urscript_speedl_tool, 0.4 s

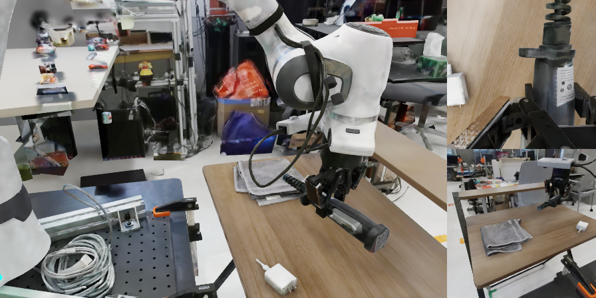R 213 406 557, -1 100 7, 85 -3 53, 45. Camera 497, 0 44 90, 100 0 0

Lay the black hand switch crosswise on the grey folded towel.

speedl(in_tool([0.231, 0.057, 0.015, -0.01, 0.00, 0.32]), a=5)
rq_move(243)
